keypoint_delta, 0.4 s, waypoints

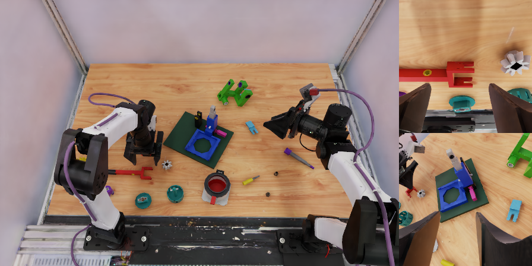R 213 740 491, -77 17 61, 62 40 67, 47. L -207 901 433, -1 100 1, 100 1 -4, 72. Camera 954, -2 86 52, 100 2 0

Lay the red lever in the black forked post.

R500500500497498496502502503 L499498499506500496497501496
